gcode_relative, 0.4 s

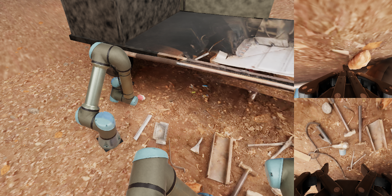R 376 -470 423, 49 -2 -87, 3 100 -1, 88. L 452 804 37, 68 45 -58, -47 87 13, 0. Camera -256 -338 1103, 45 57 -69, 79 -62 0

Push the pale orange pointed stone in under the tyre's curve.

T2 G91 G1 X-0.7 Y9.0 Z-11.9 A0.3 B-0.4 C0.3 S0.0
